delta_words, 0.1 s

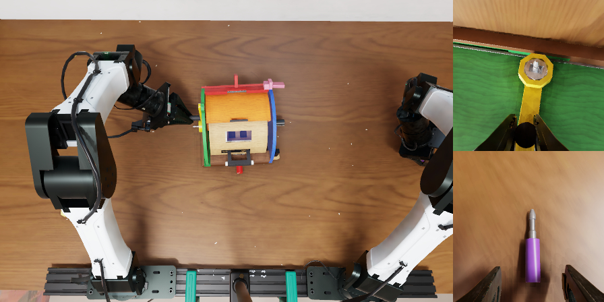R 518 760 246, 57 78 -27, -44 0 -90, 42. L -97 698 324, 73 68 -7, -5 16 99, 13. Camera 786, 0 95 32, 100 0 0

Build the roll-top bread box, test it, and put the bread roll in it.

R right 3 down 6 near 3 tipaway 0 open 1 L right 0 tipaway 0 close 13
